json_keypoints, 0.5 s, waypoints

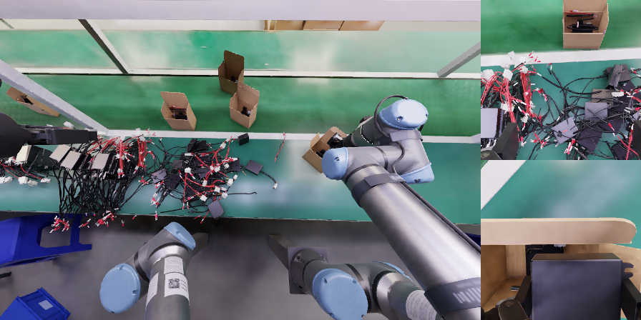R 450 -427 139, 7 -8 -99, -71 -71 1, 67. L 369 359 431, 48 1 -88, -2 -100 -3, 88. Camera 202 -32 748, 33 2 -94, 3 -100 -1
{"right": {"points": [442.0, -417.0, 258.6, 481.1, -395.6, 139.0, 419.5, -457.4, 139.6]}, "left": {"points": [311.3, 357.6, 536.1, 368.0, 305.4, 429.5, 370.5, 412.9, 432.5]}}

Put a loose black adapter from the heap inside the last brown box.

{"right": {"points": [461.1, -397.2, 246.9, 486.3, -389.6, 127.5, 452.8, -423.3, 127.7]}}
